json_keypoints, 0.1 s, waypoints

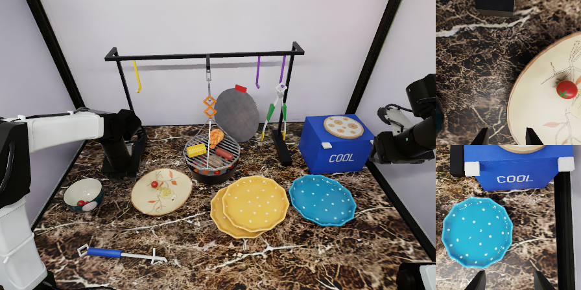R 268 -401 230, 49 0 -87, -1 -100 -1, 45. L 355 294 77, 13 5 -99, 10 -99 -4, 34. Camera -173 13 659, 76 -1 -65, -2 -100 -2
{"right": {"points": [208.4, -400.5, 334.9, 267.9, -367.8, 230.7, 267.3, -433.2, 230.3]}, "left": {"points": [339.4, 288.1, 196.2, 357.6, 267.1, 76.4, 352.4, 320.9, 78.4]}}

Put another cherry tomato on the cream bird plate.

{"right": {"points": [207.9, -400.6, 333.9, 267.9, -367.5, 230.0, 267.4, -433.5, 229.7]}, "left": {"points": [315.0, 351.8, 216.1, 344.9, 354.3, 96.8, 308.8, 394.7, 100.9]}}
